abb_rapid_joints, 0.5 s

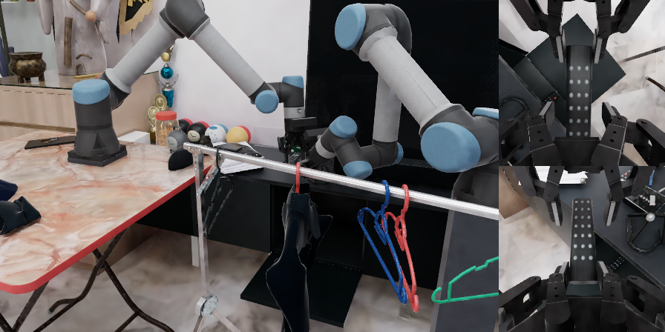R joints -129 -36 126 -224 -94 4, 275 -71 676, 49 49 -72, 71 -71 0, 34. L joints -250 -44 90 -140 -97 64, 331 -16 695, -10 -10 -99, -71 70 1, 58. Camera -1228 -404 1229, 89 32 -33, 34 -94 0
T_ROB_R: MoveAbsJ [-128.9,-36.1,126.3,-223.8,-94.1,4.4], vmax, fine, tool0;
T_ROB_R: g_MoveTo 34.0;
T_ROB_L: MoveAbsJ [-250.1,-43.8,90.0,-139.6,-97.4,64.4], vmax, fine, tool0;
T_ROB_L: g_MoveTo 57.5;

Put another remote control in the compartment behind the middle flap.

T_ROB_R: MoveAbsJ [-127.4,-27.3,123.2,-215.7,-96.3,11.0], vmax, fine, tool0;
T_ROB_R: g_MoveTo 0.0;
T_ROB_L: MoveAbsJ [-244.3,-57.9,101.1,-133.8,-102.5,80.3], vmax, fine, tool0;
T_ROB_L: g_MoveTo 57.7;
